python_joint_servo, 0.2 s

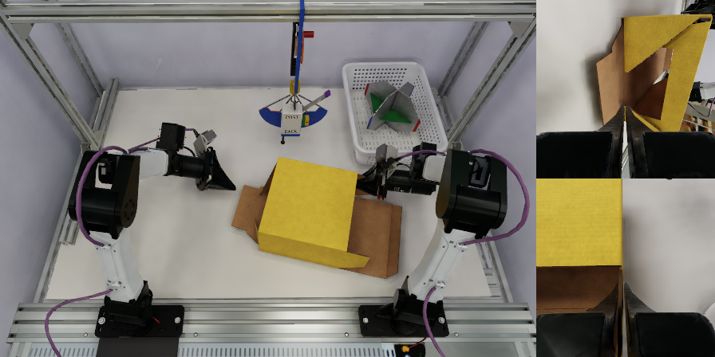R joints -13 114 57 -29 -80 -85, 348 -222 69, 24 96 -17, 97 -24 -2, 2. L joints -8 113 62 -11 58 -21, 342 107 69, 13 -87 -47, -11 -49 87, 0. Camera -167 1 954, 51 1 -86, 0 -100 -1
right.servo_j([-0.233, 1.982, 1.003, -0.513, -1.391, -1.476])
right.gripper.move(0.002)
left.servo_j([-0.145, 1.967, 1.075, -0.185, 1.016, -0.375])
left.gripper.move(0.000)

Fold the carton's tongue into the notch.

right.servo_j([-0.227, 1.986, 1.000, -0.504, -1.376, -1.471])
right.gripper.move(0.000)
left.servo_j([-0.128, 1.993, 1.099, -0.201, 0.953, -0.557])
